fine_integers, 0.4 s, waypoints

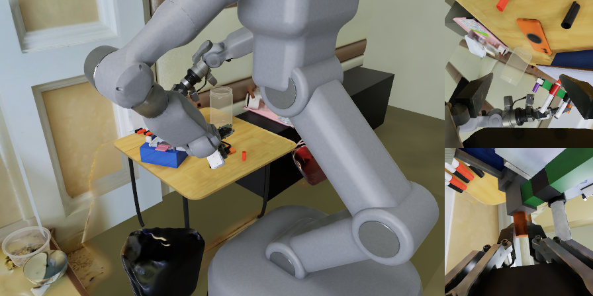R 560 47 156, 24 73 -64, -95 31 0, 18. L 251 46 140, 54 -72 -43, 56 69 -45, 88. Camera -568 827 713, 62 -62 -48, -70 -71 0
56037,4656,15577,-13797,19061,6465,1798,25111,4578,13965,4270,20938,-8961,8801

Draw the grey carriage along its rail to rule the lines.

57754,988,15377,-13828,19140,6412,0,25075,4536,13945,4263,20950,-8984,8786
